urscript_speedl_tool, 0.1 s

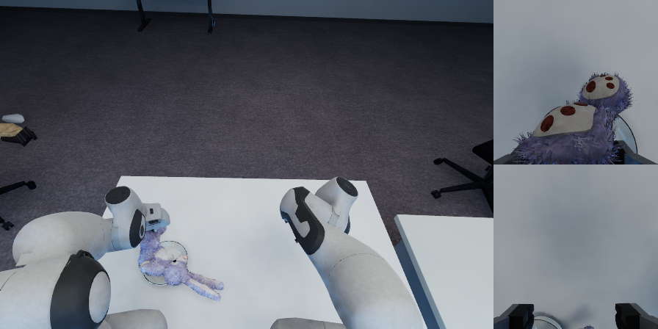R 177 792 440, -36 93 5, 42 22 -88, 62. L -363 887 478, -1 99 12, 96 -2 29, 45. Camera 1070, 2 73 68, 100 -2 0

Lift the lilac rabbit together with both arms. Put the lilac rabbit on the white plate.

speedl(in_tool([0.000, 0.000, 0.000, 0.00, 0.00, 0.00]), a=5) # right
rq_move(50) # right
speedl(in_tool([0.000, 0.000, 0.000, -0.02, 0.04, 0.01]), a=5) # left
rq_move(141) # left
